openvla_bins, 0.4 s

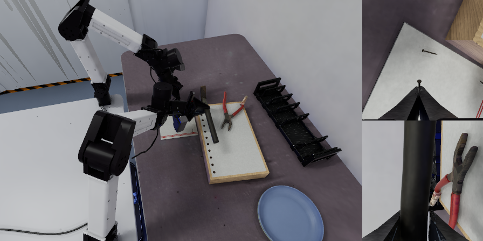R 95 -44 739, 97 1 24, -21 53 83, 21. L -15 -100 861, 42 69 59, 53 34 -78, 0. Camera 719, 0 -57 -82

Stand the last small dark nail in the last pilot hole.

128 128 128 128 128 128 0 137 127 123 141 183 138 0
